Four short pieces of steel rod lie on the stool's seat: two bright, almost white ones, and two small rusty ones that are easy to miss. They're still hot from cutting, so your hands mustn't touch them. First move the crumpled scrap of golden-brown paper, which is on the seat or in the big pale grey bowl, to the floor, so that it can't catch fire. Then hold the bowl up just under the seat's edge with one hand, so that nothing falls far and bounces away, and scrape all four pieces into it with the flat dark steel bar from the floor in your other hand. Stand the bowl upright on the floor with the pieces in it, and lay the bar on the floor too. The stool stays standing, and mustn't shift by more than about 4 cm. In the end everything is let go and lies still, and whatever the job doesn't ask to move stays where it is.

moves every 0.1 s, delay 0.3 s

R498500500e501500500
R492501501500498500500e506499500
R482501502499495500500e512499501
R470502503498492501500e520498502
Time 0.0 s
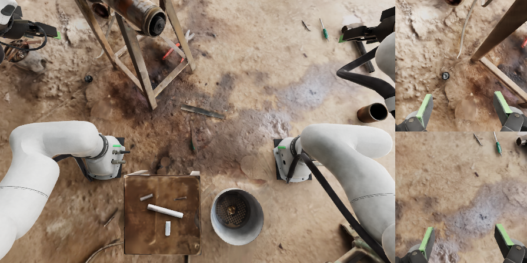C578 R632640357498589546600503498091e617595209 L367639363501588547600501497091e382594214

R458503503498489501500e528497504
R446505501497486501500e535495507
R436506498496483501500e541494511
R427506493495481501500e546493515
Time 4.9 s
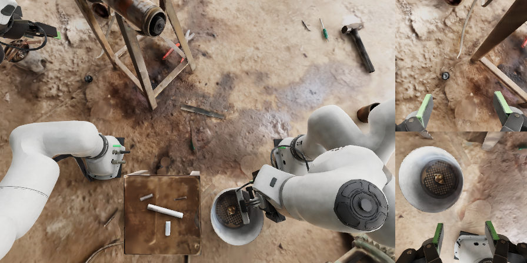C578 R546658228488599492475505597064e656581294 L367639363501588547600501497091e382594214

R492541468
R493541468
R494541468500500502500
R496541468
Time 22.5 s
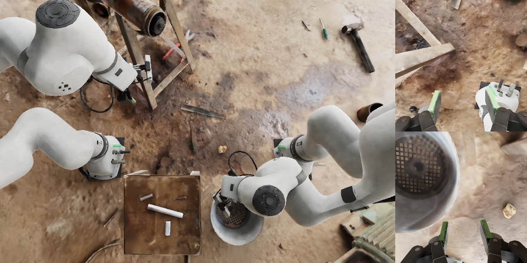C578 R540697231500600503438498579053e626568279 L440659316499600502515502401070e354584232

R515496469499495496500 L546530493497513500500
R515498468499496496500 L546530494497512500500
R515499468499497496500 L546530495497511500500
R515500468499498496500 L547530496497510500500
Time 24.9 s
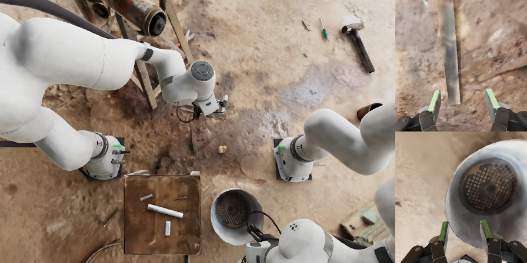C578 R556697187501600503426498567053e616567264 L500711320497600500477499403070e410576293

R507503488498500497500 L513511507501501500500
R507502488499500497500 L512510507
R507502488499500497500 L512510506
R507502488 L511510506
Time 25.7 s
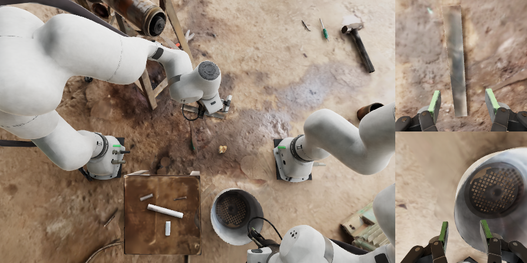C578 R557698183501600503425499566053e614568262 L504717322497600499475498403070e415580299

R505500494 L505502504
R505500494 L505502504
R505500495 L505502503
R504501497 L504502502
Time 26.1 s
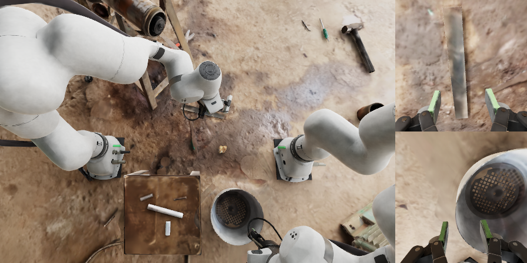C578 R558698182501600503425499566053e614568261 L505717322497600499475498403070e416581300

R502500499 L502501501
hold
hold
hold
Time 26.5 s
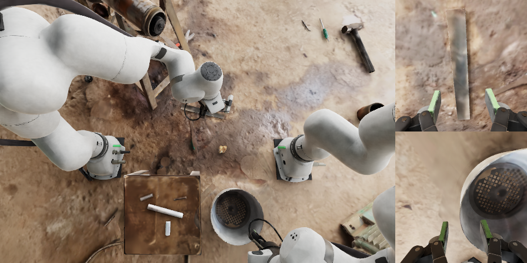C578 R559698181503600502426501567053e613568261 L506718323497600500475500403070e416581300

hold
R502511501 L490507502
R504523500 L482515505500499499500
R505534500 L472524507
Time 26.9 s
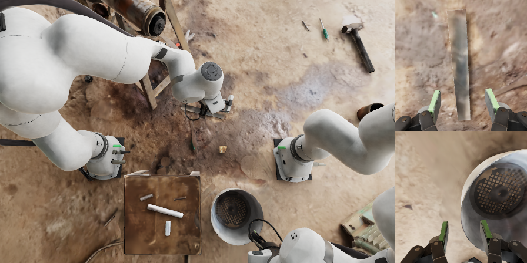C578 R559699181503600502426501567053e613568260 L506718323497600500476499403070e417581300

R504542499 L464530508499498499500
R503542500 L466530506
R502538500 L471526505499499498500
R500525500 L481521502
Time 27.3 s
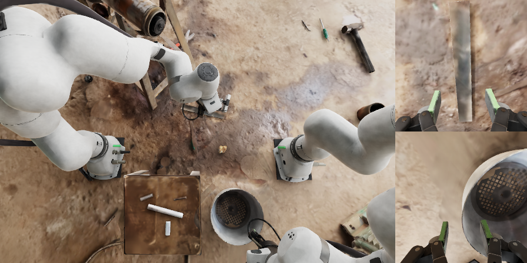C578 R560705181505600503425502566053e610569257 L501723325497600501477500403070e417582301

R499514500 L487516499
R499505500499500503492 L492510498500500500492
R498501500499500503492 L494505498500500500492
R498500501499500503486 L496502498500500500485
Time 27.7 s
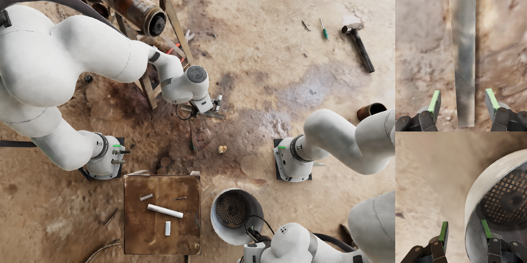C578 R561714181506600503425502566053e605570252 L496730327499600500478500403070e417583304

R499500501499500503492 L496500499500500500491
R499501502499500503486 L496500499500500500485
R500501503500500503492 L496500499500500500491
R501500503500501502467 L496500499500500500460
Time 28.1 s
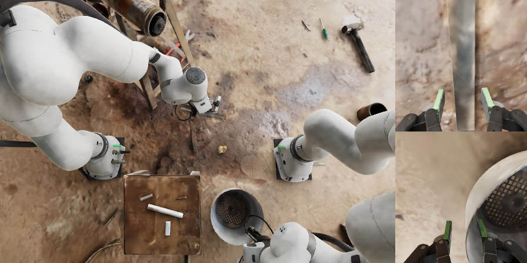C578 R560714180505600502425503566039e605570251 L495732327499600500477499403056e418584305

R501499502500501501472 L496500499500500500460
R501498501500501500476 L497500499500500500460
R500498501500501500486 L498499500500500500468
R501498501500501500491 L498499500500500500468
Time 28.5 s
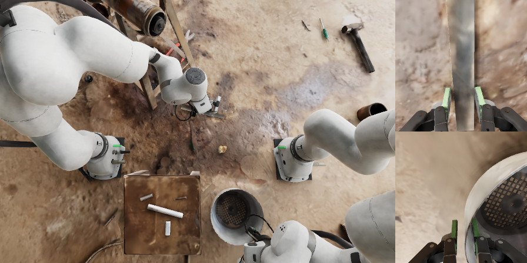C578 R560715180503600502425501566019e605570251 L495732326499600500477499403036e418584305

R501499501500501500491 L498499500500500500468
R501499501500501500491 L498499500
L498499500
L498499500
R502500501 L498499500
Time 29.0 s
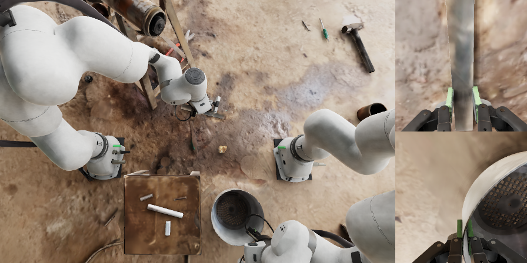C578 R560715180503600502425501566009e605570251 L495732326499600500477499403032e418584305

R502501501 L498499500
R502498501 L498496500
R502495501 L498493500
R502486501 L499484500
R502478500 L500475500
R502466500 L502462500
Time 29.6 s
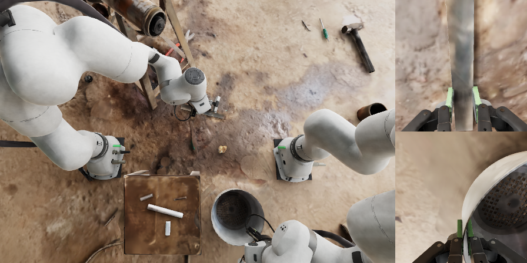C578 R560714181502600502425501566009e606570252 L494732326499600500478499403032e417583304

R502456500501499499493 L504451499
R502454498500499498494 L504450498
R500454496500499499495 L503452497
R497462494499498500495 L503466496
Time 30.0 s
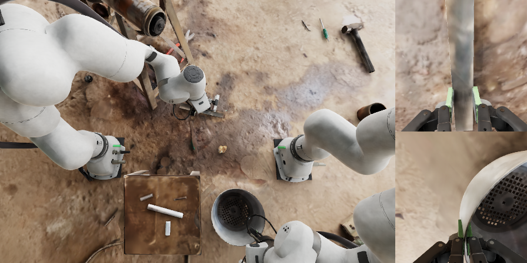C578 R560710181502600502426500567006e608569255 L493728327498600500479500402032e414581303

R496471493 L503478495
R496479493 L503488495
R496484493 L504492495498502499490
R496486493 L505493496498502499490
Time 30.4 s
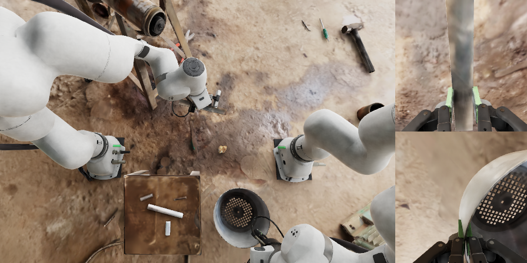C578 R561702182503600503426500568006e613568260 L493717328498600502479501402032e409577297

R495487493 L507492496498502499490
R496490495 L507492497
R497494497 L506493499
R498498500 L504495500
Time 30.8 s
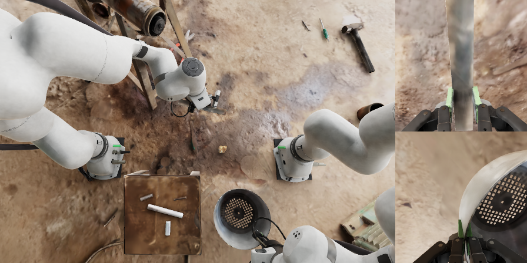C578 R561699181503600503426500567006e614568262 L493716327498600501478501402032e408576296

L503498501
R499502502 L502500501
R499502501 L502501500
R499502501 L501502500
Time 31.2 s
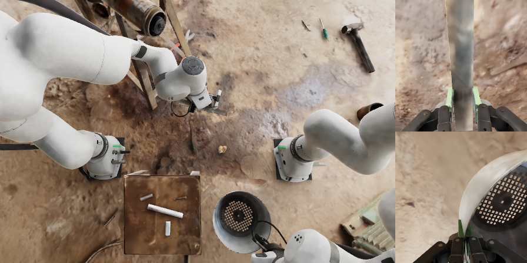C578 R561697180503600502425501566006e615568262 L494714326499600501477500403032e408576295

R499502501 L501502500
R499502501 L501502500
R499502501 L501502500
R499502501 L501502500
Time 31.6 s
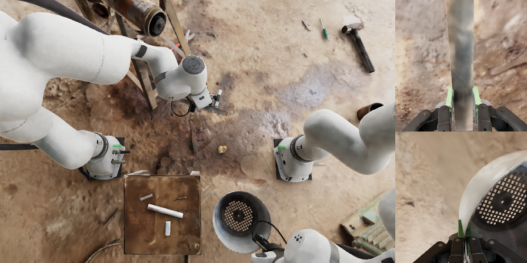C578 R560697181503600502425501566006e615568262 L494714326499600501477500403032e408576295

L501502500
L501502500
L501502500
L501502500
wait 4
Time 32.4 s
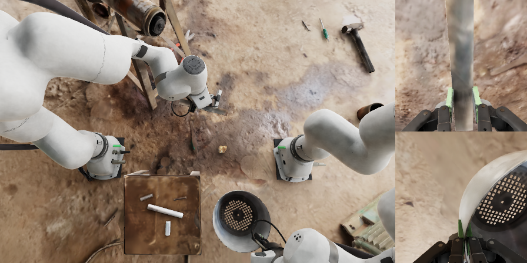C578 R561697181503600502425501566006e615568262 L494714326498600500477500403032e408576295

hold
L494490491500501500490
L487480482500503500490
L487479482501503501490
L480472478502503501490
L473468475502502501490
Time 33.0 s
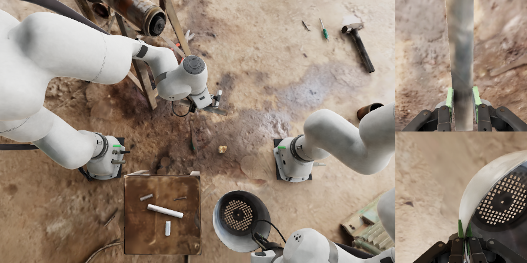C578 R561697181503600503425501566006e615568262 L494714325499600499477498403032e408575294

L469464470
L471471478503501501490
L471469478504501501490
L471467477504501501490
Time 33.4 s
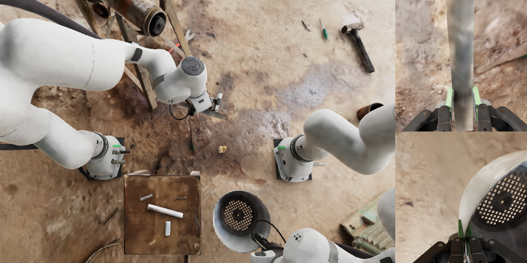C578 R560697181503600502425501566006e615568262 L493708319499600497475497403032e404573288

L471463474503501501490
L475470480503501501490
L475468481504502501490
L475466481503503500490
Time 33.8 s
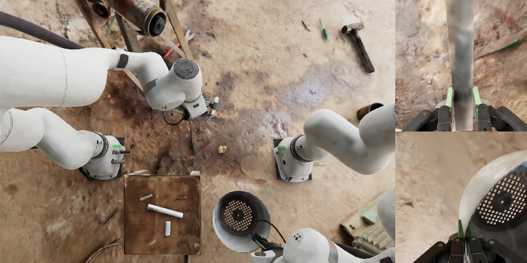C578 R560697181503600502425501566006e615568262 L487698310497600497474497403032e396570275

L474462478503504500490
L478470484503503500490
L477468485503504500490
L477466484502505500490
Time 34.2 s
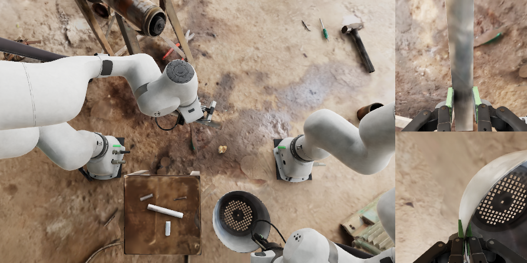C578 R560697181503600502425501566006e615568262 L484689304496600498472497404032e388569265

L476462482502506500490
L480470487502505499490
L480468485502507499490
L479467483502509499490
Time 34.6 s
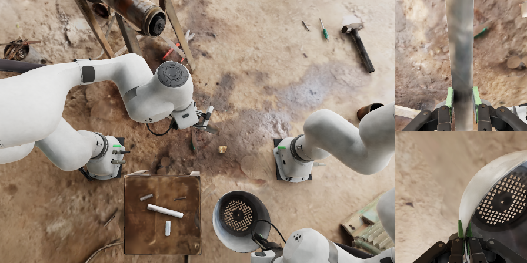C578 R560697181503600502425501566006e615568262 L480679298495600499467498406032e379570257

L477464480501511500490
L481471486501509499490
L481470484501511499490
L480469481501513499490
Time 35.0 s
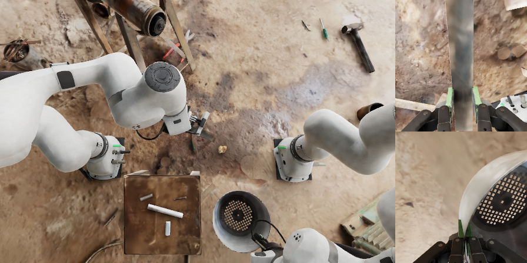C578 R560697181503600502425501566006e615568262 L476670292495600501458499409032e371572250

L479469479500514500490
L477468475500516500490
L475468473500518499490
L479475480501515499490
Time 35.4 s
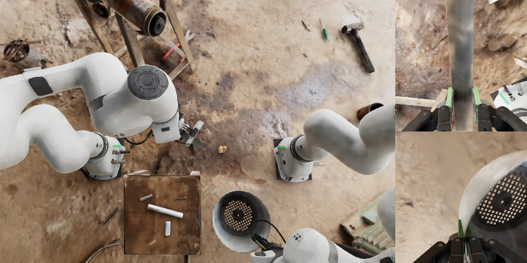C578 R560697181503600502425501566006e615568262 L472663286495600502448499414032e363574247

L478478479501516499490
L476480478500517499490
R494495504500500501495 L473482474500519499490
R488491509501500503495 L471483471500521499490
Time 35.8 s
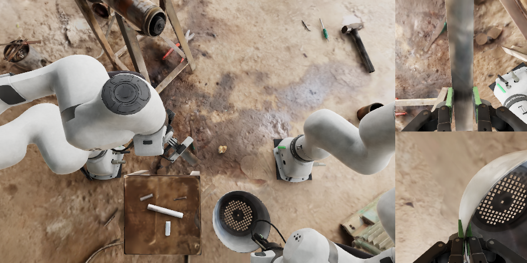C578 R560697181503600502425501566006e615568262 L466654278495600503434499425032e354578245

R483488514502499505495 L469486469500522498490
R479485518503498507495 L467490469500522498490
R478484520503498509495 L466496470500521498490
R478485522503497509495 L466500471500521499490
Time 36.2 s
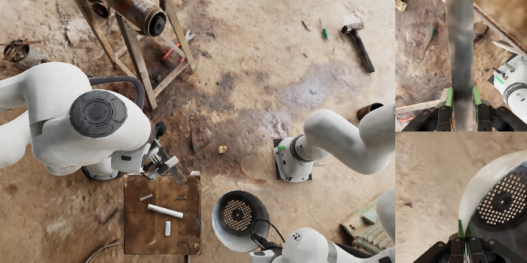C578 R558697182502600502425500566006e615568262 L459648267496600504418499443032e344582245

R478486524503498507495 L466505472500520499490
R478488525502499505495 L468508473500519499490
R484491522502499503495 L476508483500514499490
R486492520 L480512487500512498490
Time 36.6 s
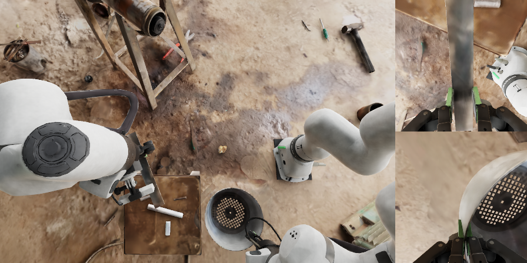C578 R552694185495600504423494564006e615567264 L451646257497600505408499461032e334587248

R489493517 L483514490500510499490
R490493515 L484515491500509499490
R491493514 L486514493501507499490
R492493513 L490514495501505499490
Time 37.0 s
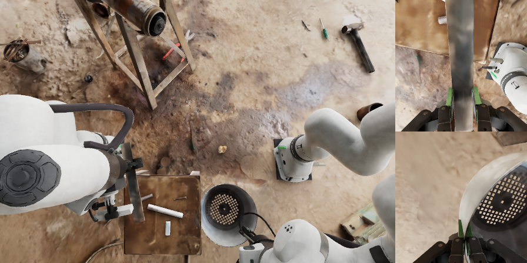C578 R546693189494600504424492564006e616567265 L444647249498600504403499477032e327592252

R492492511 L493514498501503499490
R492492510 L495514500501502498490
R492492509 L497514502501502498490
R492492509 L498514502501502498490
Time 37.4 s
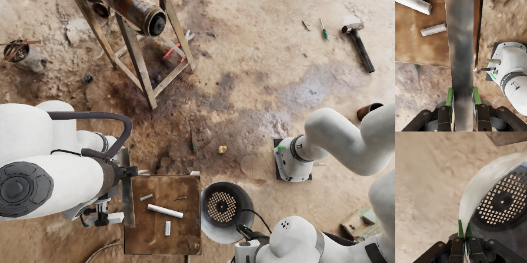C578 R544693191494600504423492564006e615567265 L440650245498600504401498486032e324594255

R492492508 L499514501501502497490
R493492507 L500513502501501497490
R494492506 L501510503501500497490
R496493506 L502508504501499497490
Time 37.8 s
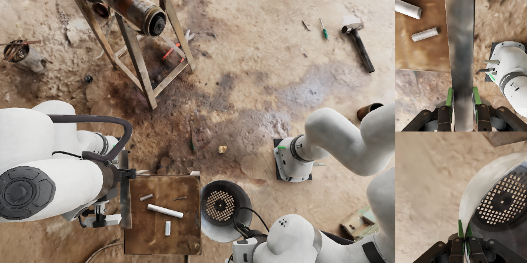C578 R542693193494600504423492564006e615567265 L438653244497600504401497489032e322595255

R497493505 L503506505501499497490
R497494505 L504505505501499497490
R497494505 L504505504501499497490
R498494505 L504505504501499497490
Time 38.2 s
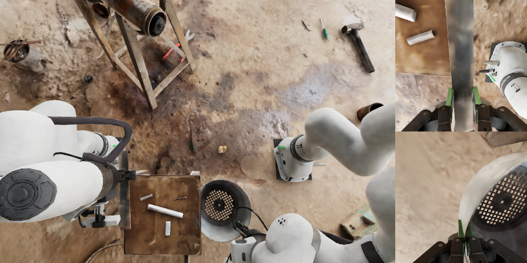C578 R541692193493600504423492564006e615567266 L438654244497600504401497490032e322596256

R500495504 L502505504
R501496503 L501503503
R502498501 L500501502
hold
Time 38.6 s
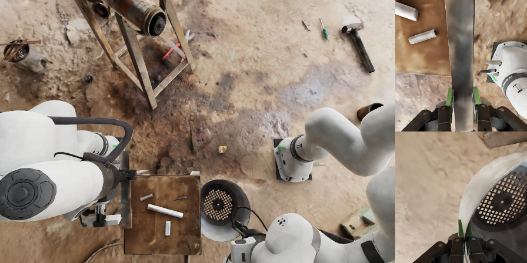C578 R540692194492600505423491563006e615567266 L438655244499600505401499490032e321596256

hold
hold
hold
hold
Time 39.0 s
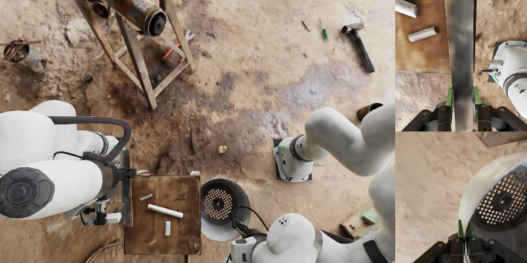C578 R540690194492600506423490563006e616567267 L438655245500600505401501489032e320597256

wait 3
L503506499500503503490
L505511498499506506490
L506515497499508506490
L506517497499507507490
L505517497499505505490
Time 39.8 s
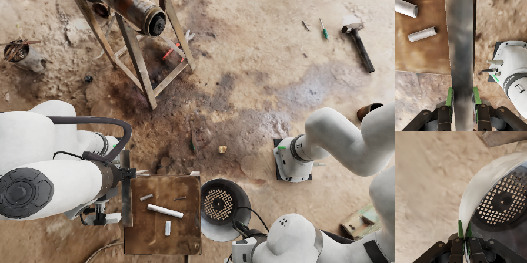C578 R540690194492600506423490563006e616567267 L438656245500600505400500490032e321597256

L503516498499503504490
L502511498499502502490
L500507498
L500503498
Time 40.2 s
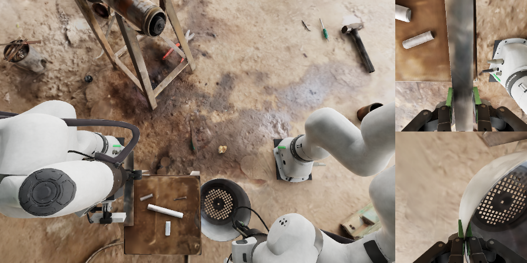C578 R540691194492600506423490563006e616567267 L440660244495600505400496495032e324593256

L500503499
L507503499500503501490
L514504498500504501490
L521505498500505501490
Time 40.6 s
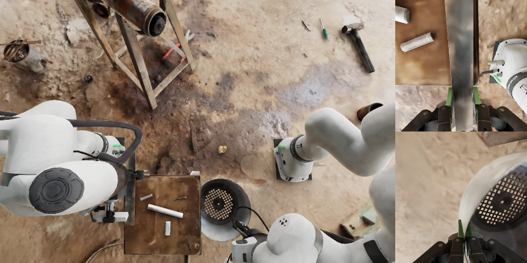C578 R540691194492600506423490563006e616567267 L440662244495600504400495496032e325592256

L526504497500506502490
L529503497500506502490
L532501497500507503490
L533500497501508503490
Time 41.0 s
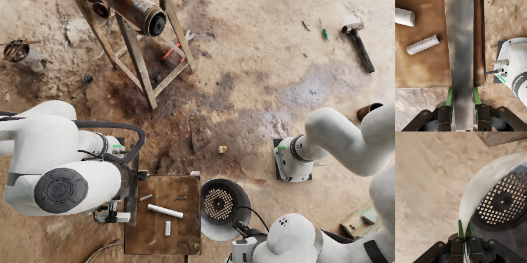C578 R540691194492600506423490563006e616567266 L444663243496600504400496500032e328589256

L533499497501508503490
L525498499502506503490
L523498499502506502490
L521497500503506502490
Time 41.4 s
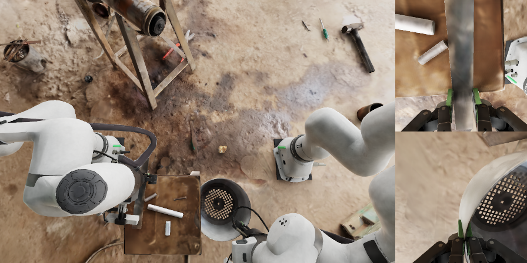C578 R540691194492600506423490563006e616567266 L452664241496600502400496507032e336583256

L520497500503506501490
L518497501503505501490
L517497502502505501490
L516497503502504501490
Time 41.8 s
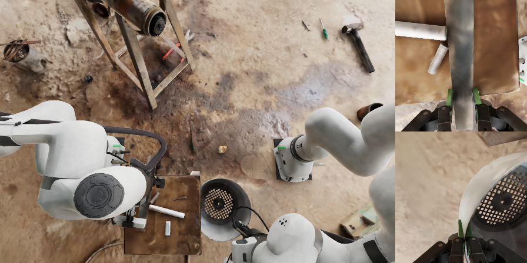C578 R540691194492600506423490563006e616567266 L456665240495600502401495512032e342580256

L516497503503504501490
L516497503503504501490
L516497503503504501490
L513497504503503501490
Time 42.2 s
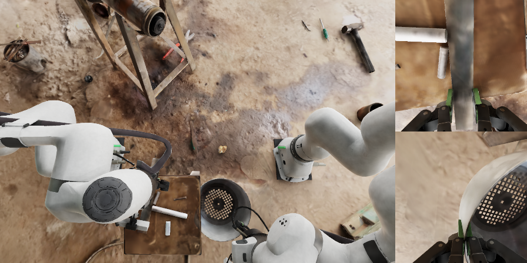C578 R540691194492600506423490563006e616567266 L459665238495600502401495516032e346577256

L511496505
L509496506
L508496506
L507496506
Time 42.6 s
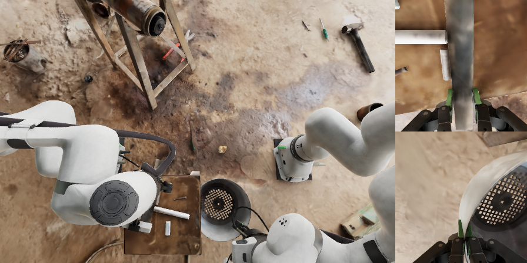C578 R540691194492600506423490563006e616567266 L461665237495600502402494518032e349576257

L507496507
L506496506
L503498504
L501499502
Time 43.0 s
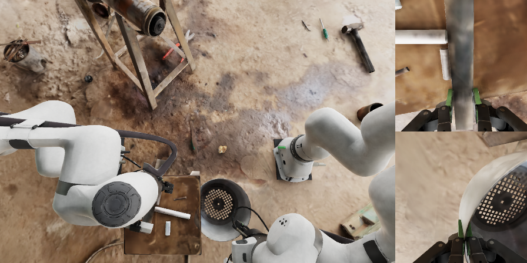C578 R540691194492600506423490563006e616567266 L462665238495600503402494519032e350576257

hold
L498499500
L497499500
L497499500
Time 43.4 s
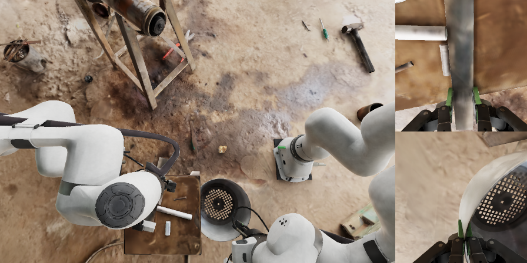C578 R540691194492600506423490563006e616567266 L464664239495600505402494519032e351575256

L497499500
L497499500
L498500500
hold
hold
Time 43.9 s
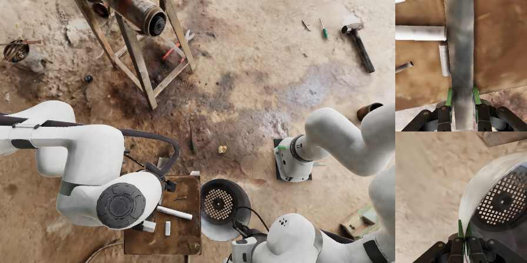C578 R540691194492600506423490563006e616567266 L464664239494600505402493519032e352575256

hold
L506500498
L513500496
L522501494
L529503493499499500490
L534504493499495500490
L538505494499491499490
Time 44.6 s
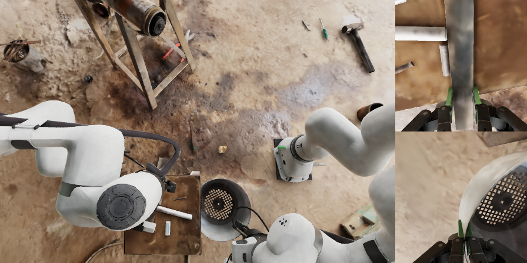C578 R540691194492600506423490563006e616567266 L465664238494600505402493520032e354574256

L539506496500487499490
L539506497500485499490
L538505497500484499490
L539505498500484499490
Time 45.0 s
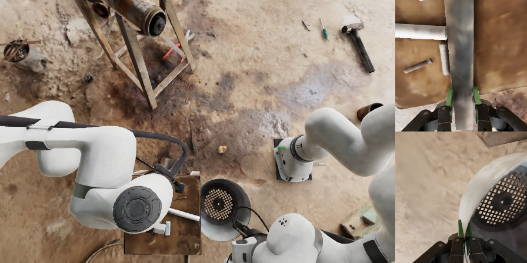C578 R540691194492600506423490563006e616567266 L472664238494600505401493515032e361572256

L539505498500485499490
L539505497500486499490
L539505496499488499490
L539505495499490499490
